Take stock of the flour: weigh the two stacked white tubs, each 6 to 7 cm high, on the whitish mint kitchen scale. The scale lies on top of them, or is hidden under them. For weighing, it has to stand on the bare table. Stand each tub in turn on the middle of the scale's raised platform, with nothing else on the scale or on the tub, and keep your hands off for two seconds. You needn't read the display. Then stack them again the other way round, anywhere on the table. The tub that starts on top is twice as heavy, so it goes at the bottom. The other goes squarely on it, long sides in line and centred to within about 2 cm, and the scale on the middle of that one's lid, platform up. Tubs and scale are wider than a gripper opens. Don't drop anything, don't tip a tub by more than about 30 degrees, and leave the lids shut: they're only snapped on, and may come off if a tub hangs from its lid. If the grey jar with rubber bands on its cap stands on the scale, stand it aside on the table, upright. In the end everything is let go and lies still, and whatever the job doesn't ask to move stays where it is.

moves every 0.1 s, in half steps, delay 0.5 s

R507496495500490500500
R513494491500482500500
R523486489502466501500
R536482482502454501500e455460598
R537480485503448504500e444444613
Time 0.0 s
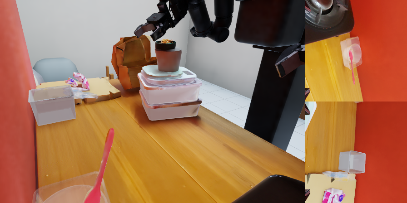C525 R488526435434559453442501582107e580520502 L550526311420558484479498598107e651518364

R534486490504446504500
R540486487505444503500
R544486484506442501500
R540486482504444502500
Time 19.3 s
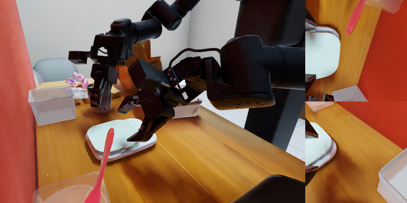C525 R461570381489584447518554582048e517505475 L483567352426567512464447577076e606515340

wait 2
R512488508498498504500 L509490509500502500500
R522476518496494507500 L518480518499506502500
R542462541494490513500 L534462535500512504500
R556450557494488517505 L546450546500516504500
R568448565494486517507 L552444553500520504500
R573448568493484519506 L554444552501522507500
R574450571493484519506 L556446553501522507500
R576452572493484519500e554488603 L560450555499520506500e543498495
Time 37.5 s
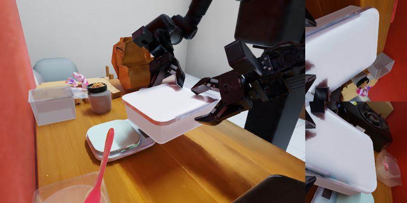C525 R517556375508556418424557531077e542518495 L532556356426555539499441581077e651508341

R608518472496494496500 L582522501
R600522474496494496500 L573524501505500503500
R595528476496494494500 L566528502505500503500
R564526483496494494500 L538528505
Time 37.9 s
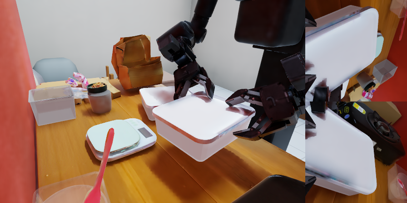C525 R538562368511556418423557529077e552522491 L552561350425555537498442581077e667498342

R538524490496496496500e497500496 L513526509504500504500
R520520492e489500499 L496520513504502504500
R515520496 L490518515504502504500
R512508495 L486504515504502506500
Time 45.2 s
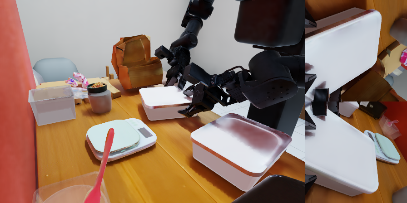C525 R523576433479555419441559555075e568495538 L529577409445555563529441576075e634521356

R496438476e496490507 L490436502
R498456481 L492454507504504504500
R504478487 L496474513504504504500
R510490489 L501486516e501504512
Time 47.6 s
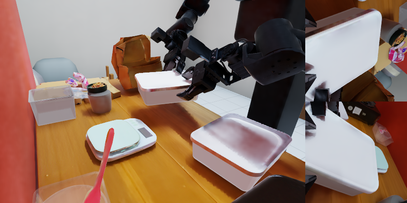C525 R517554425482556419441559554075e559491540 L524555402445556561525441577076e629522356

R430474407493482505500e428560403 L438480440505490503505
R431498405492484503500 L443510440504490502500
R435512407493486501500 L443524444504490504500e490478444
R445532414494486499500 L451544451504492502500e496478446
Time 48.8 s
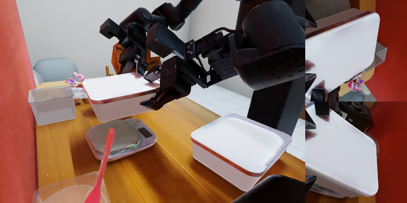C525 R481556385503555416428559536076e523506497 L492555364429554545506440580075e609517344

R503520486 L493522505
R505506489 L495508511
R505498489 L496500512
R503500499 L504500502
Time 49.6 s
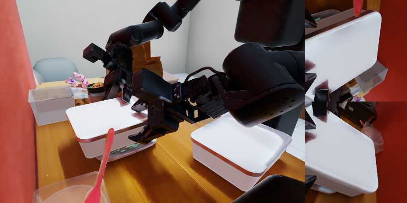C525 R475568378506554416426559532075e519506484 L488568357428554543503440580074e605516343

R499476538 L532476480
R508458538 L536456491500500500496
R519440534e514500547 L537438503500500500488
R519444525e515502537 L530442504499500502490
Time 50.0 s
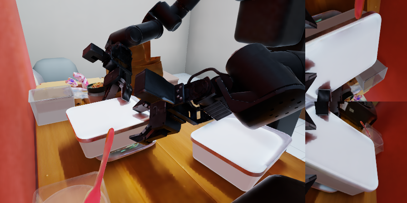C525 R474567380508553415426560531073e519506486 L490567356428553544505440580072e607516342

R515458519 L523458503
R509482513 L513480500
R501496507 L504494496
R500502504 L503502495
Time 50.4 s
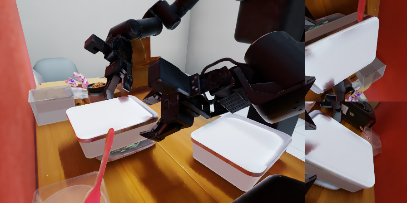C525 R476558386508553416426560531073e519504493 L496558355428553545504439579075e613516340

L502502496
L502502496
R500502504 L502502496
L502502496
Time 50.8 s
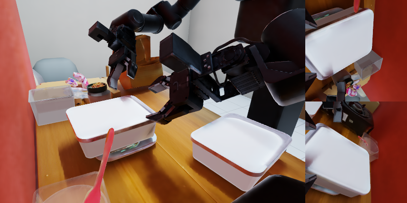C525 R478553388508553415426560531073e521505498 L499553355428553545505439579072e616516339

hold
hold
hold
hold
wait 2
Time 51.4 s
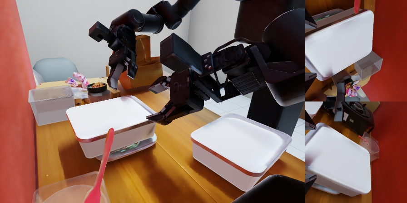C525 R478553389508553416426560531073e521505498 L499553355428553545505440579072e616516339

hold
hold
hold
hold
hold
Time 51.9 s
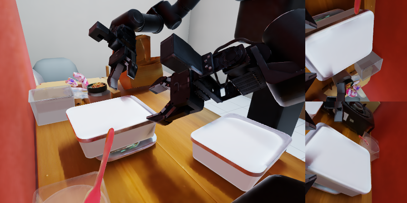C525 R478553389508553416426560531073e521504498 L499553355428553545505440579072e617516339

hold
hold
hold
hold
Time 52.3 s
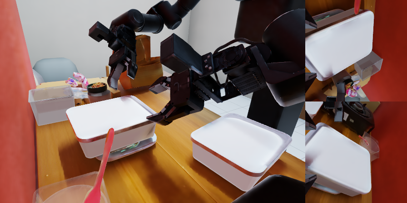C525 R478553389508553416426560531073e521504498 L499553355428553545505440579072e617516339

hold
hold
hold
R494516495 L494516499
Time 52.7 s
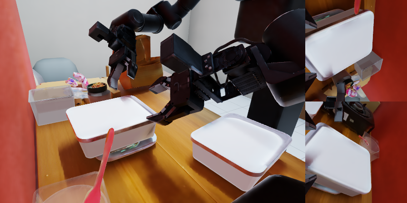C525 R478553389508553416426560531073e521504498 L499553355428553545505440579072e617516339

R488532487 L487530496
R486546479 L477546497
R481552475 L469552495
R484550470 L468550502
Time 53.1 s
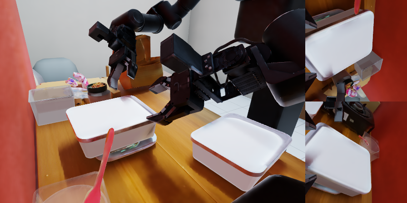C525 R478553389508553416426560531073e521505497 L499553355428553545505440579072e616516339

R488542467 L468542506
R496522467 L470522514
R505508469 L476510517
R507500472 L481502520
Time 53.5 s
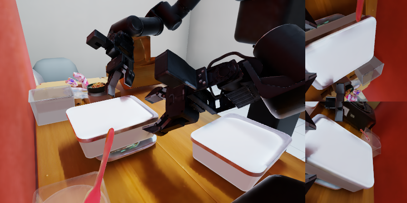C525 R474562387507554416426560531073e520506492 L496562353427553544504440580072e613516340

R508500479 L487500521
R508498484 L492500521
R508496484 L493498519
R513494482 L495498520
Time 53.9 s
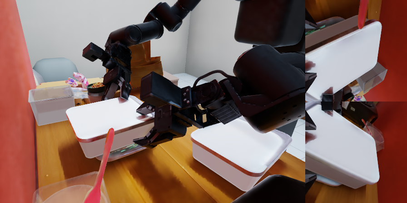C525 R474568381508554416426560531073e520507486 L490568354427553544504439579072e608516341

R515494483 L493496523
R513496487 L495496520
R513494488 L496494518
R513490488 L498490517
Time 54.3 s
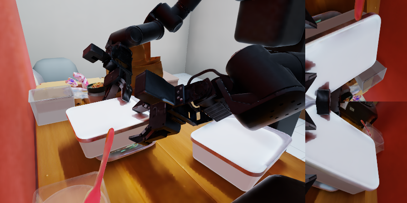C525 R475568379507554416426560532073e520507484 L488568357427553544504439579072e606516343

R513486488 L498486517
R513480491 L496480521
R510474494 L495474522
R512460499 L495458527
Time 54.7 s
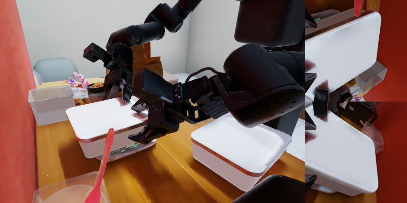C525 R475568378506555416426559533073e520507484 L488568357427554543503440580073e605516343

R512450504 L497448532
R512442508 L495438536503504504500
R511442510 L498438539503504504500
R510460503e508504511 L495456531504504504500
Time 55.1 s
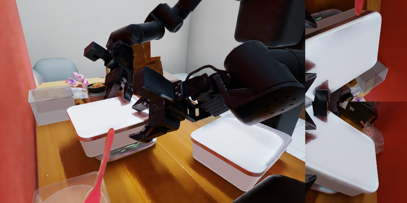C525 R476566379506555417426559533074e520507486 L489566358428555543502441581073e606517343

R510482494e508508497 L495476522504502504500e500498496
R513492488 L496488516e501498494
R512490486 L496490516
R509490487 L495488515
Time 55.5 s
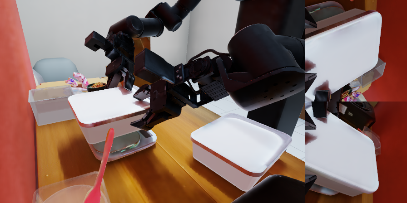C525 R476557382506555417426559533074e520506489 L489558362428556542502441581073e607517344

R509490487 L495488515
R509490487 L495488515
R509490487 L495488515
R509490487 L495488515
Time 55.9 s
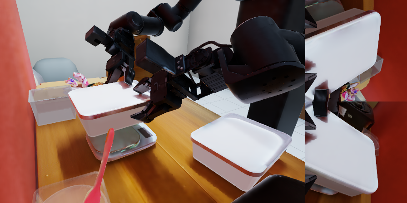C525 R476556383506555417426559533074e521507491 L489556362428555542502441581073e608517343

R509490487 L495488515
R509490487 L495488515
R509490487 L495488515
R509490487 L495488515
R509490487 L495488515
R526480488 L512478517
R541470489 L529468519
R579474495496494498500 L565472522504500502500
R606482499496492498500 L592480526
R623492499497492496500 L610490526504500502500
R626496498497492496500 L615494524505498503500
R627498492496490496500 L616496518506498501500
R627496488496490496500 L616496514504498500500
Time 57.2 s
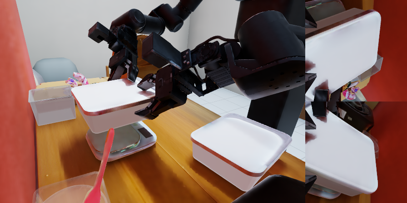C525 R482552383505555417425558533075e524508494 L495553363427555541502442581074e615517344

R626496476497492496500e561530499 L614494501504498502500e619466522
R626496467497492496500e563532487 L614496492504498500500e615456524
R624492457496492494500 L611498480503496499500
R623492452496492494500 L609498474502496501500
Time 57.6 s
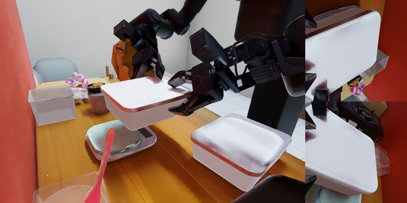C525 R506552383509555417424558530075e535513500 L520552364426554539500441581074e640515346

R619492446496490496500 L606498468
R615492441496490496500 L601500463503496499500
R605494443496492496500 L592502463
R600498447496492496500 L586508467501498498500
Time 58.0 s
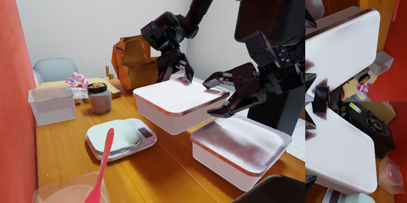C525 R525552379511556418423557529075e544518499 L540552360424553537498441580074e659508349

R581512458496494496500 L567520478503498499500
R566524471497496496500 L551530488e521484526
R543526486497496496500 L524530501
R526522493497496496500 L503524504
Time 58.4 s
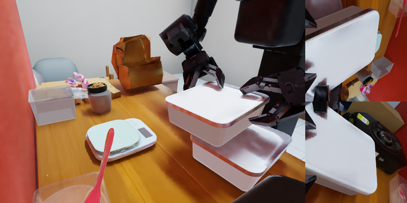C525 R544553369515556418422558525075e552521493 L560552351423553535496441580074e675496352

R513512496 L494510508
R513506497 L493500510
R508504506e482496509 L501500503
R502506514e479494516 L508502497
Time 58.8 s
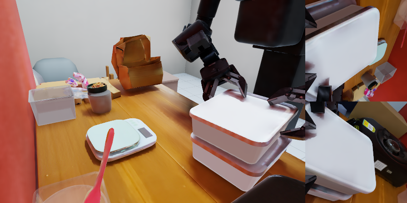C525 R555558364516555418422558523075e556523489 L571558346423554534494441580074e681490356

R497506523 L516500490
R489500526 L521498484
R486488529 L526486479
R487480531 L529476483
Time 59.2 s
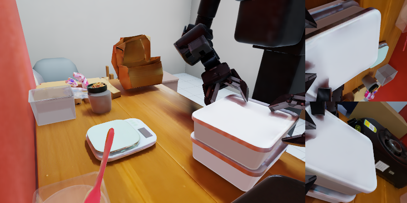C525 R555559363517553417423559522075e556523490 L571559345423553534494440580074e681490356

R495456524 L521454493
R503438517 L516436504
R503442508 L510440503
R500456504 L509456500
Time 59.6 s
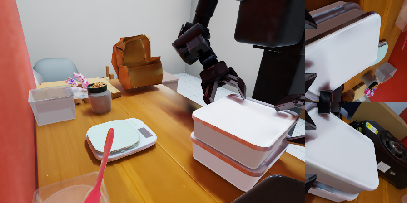C525 R554557368519553417423560521073e554522494 L575557343422552536495439579072e683487357

R499478502 L507478499
R497494501 L504496497e502500510
R497504501 Le500506509
R497504501
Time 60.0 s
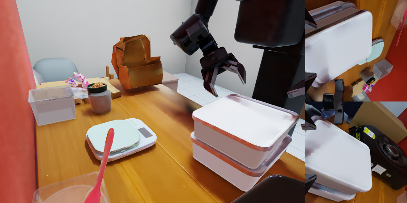C525 R555547371519553418423560521073e553521496 L578546344422552536496439579072e686482358

R497504501
R497504501
hold
hold
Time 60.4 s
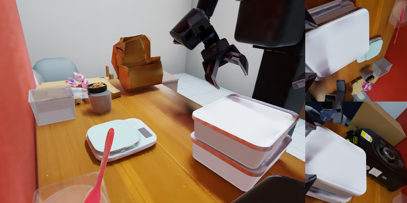C525 R555543372519553417423560521073e554521496 L579544344423553536495439579072e687481359

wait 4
R481500502501504498500 L479498503503494495500
R462498504503506499500 L458496504504490491500
R429498507504512500500 L416488507510484489500
R402494507505518503500 L388488509513478484500
R386494510507520504500 L369484508513478484500
R383492511506520501500 L362486507514476485500
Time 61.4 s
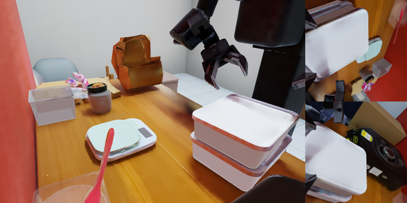C525 R554544372518554418423560522073e553521496 L577544343423555533491439579072e685484358

R378492511506522501514 L360488508517476484500e372584456
R378492511505522503500 L361490509517476484500e366570464
R377494510505520503496 L360492508517474484500
R376496511506520501489 L360496511518476482500
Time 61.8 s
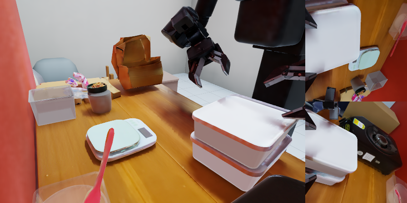C525 R537544374509558419426559533073e549520495 L558543344426563526470436571072e672497351

R373502512506520501491e464490473 L360502512518476482500
R375506513506520501500e464488473 L360506511515476483500
R389532511503518499500 L377536514513482487500
R401558511502514501500 L392562511512486490500
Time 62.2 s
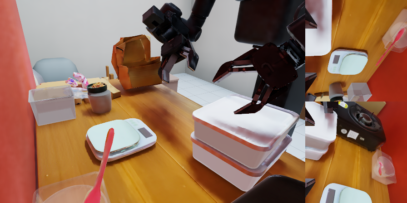C525 R513543376497561421432556547083e542519492 L532543344432571518447435555072e647512345

R418582512504514500500 L414588506512484486500
R428590509504514500500 L426596505513482484500
R448576505505510498500 L444580505511484487500
R463556502505508498500 L458560504508486488500
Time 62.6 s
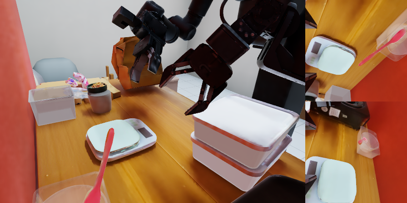C525 R488547379486564425439555558074e536517488 L505547345439578514431438537072e620519346

R479522496 L479530503505492494500e475490492
R496504496 L491508504e496494487
R500496496
R499496497
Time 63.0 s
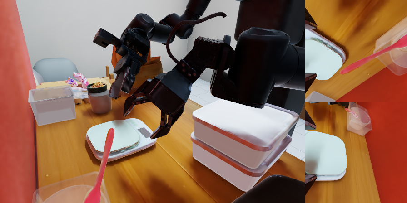C525 R474564382480567429445552565074e532515486 L490565345445582513421443523072e604519349

R499498497
R499498497
hold
hold
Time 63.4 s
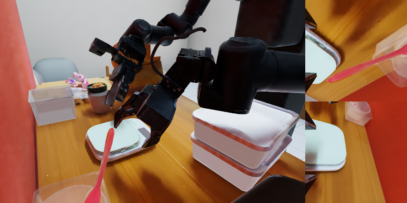C525 R471568382478568430447552567074e531515484 L487569345447584513419445519072e600518349

hold
R494516490 L494516499500500500489
R488532483 L488532496500500500489
R487546473 L482548496500500500482
R482552469 L477554497500502500487
R483538467 L476542499499502497488e462478486
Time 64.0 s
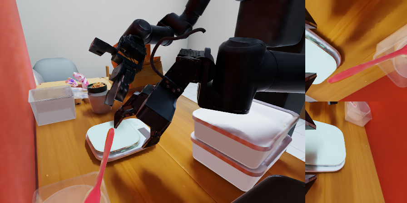C525 R471567382478568430447552567074e531515482 L487569345447584513419445519072e599517349

R485522468 L473524500499500497493e465478485
R494508472 L480512504498500499492
R504504479 L490508511500500500495
R510502485 L496504518500502500493
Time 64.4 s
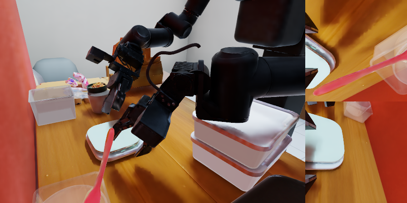C525 R468576377478568430446552567074e529514477 L484578343446583513419444519053e595516348

R512500486e494496504 L498500517500502500495
R513498487e493496505 L500498518500500500492
R516496486 L500498522500500500494e507500495
R515494487 L497496523502502501495e504498491
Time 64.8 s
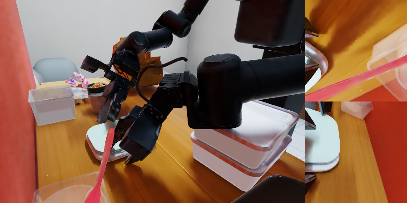C525 R466579372478568430447552567074e527512471 L480582344447584513419445519043e590513347

R515494487 L498496521502506501495
R515490487 L496492521504504502495
R515486487 L496488521502504501506
R516480486 L499482520
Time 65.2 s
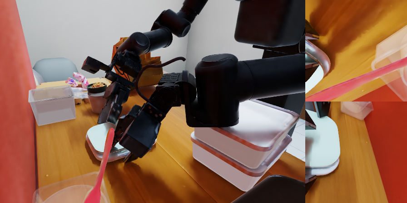C525 R467579371476569431447550568074e526512471 L480582345447584511418446518038e590513347

R516476486e493496514 L499478520
R519470485495498497500e492496516 L500472518504502504500e514498485
R518466487 L500466518504502504500e515498483
R521454484 L504456518501506503500
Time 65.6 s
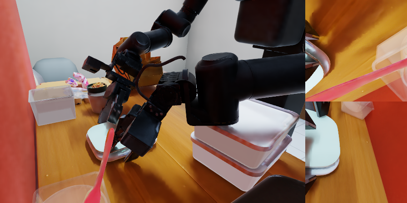C525 R467579371477569432447550568075e526512472 L481581345448585511417447519038e591513345

R525448486 L504448518503504504500
R525448486 L503450517504502504500
R523456485496496500500 L503456517504502504500
R521472486496496498500 L500472518
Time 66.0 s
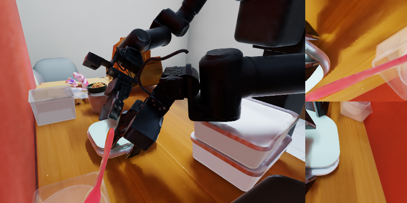C525 R469574371476569431447550569075e526511475 L482576345448585511417447519036e594513343

R518486487495496497500 L496486518
R517494488495496497500 L495492520
R515494487 L495492520
R515492487 L495492520
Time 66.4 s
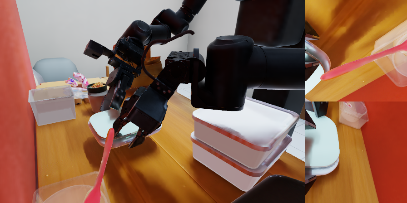C525 R470566370476569431447550569075e526512476 L484569344448585511418447519036e597513341

R515492487 L495492520
R515492487 L495492520
R515492487 L493492519
R515492487 L493492519
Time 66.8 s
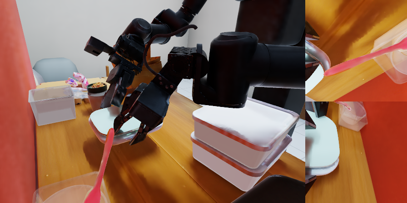C525 R471566370476568431447550568075e526512478 L484568344448584511418446519036e599514341

R515492487 L493492519
R515492487 L493492519
R515492487 L493492519
R515492487 L493492519
R530482497 L510480530
R545470509 L524470541
R566456520496494498500 L546456555
R582446528497492496500 L561446562504500502500
R591436523496492498500 L572436556
R596432514495492497500 L579430548504500504500
R597428486495492497500 L577426516504500504500
R592426463496492498500 L572424494504500504500
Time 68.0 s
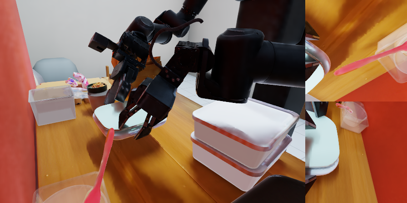C525 R476561374476569431447550568075e529513482 L490564348448585510417447519036e605515342

R582426429495490497500 L559430458
R574434410495490497500 L551438438501498503500
R583444410493490496500 L563450437
R595456422493488496500 L574462450501498503500
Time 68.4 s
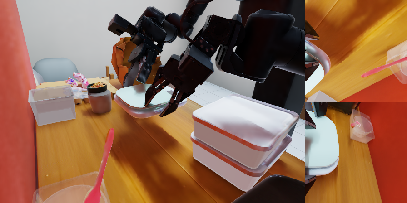C525 R491549378477569431446549568076e534516488 L506551354448585510417447516036e619517341

R612478442495488497500 L591488470503498504500
R621492455495490497500 L602502484503498504500e619448495
R629506466496488496500e529510496 L611514493503498499500e622442507
R628508468496488496500e521508499 L610516495501498498500
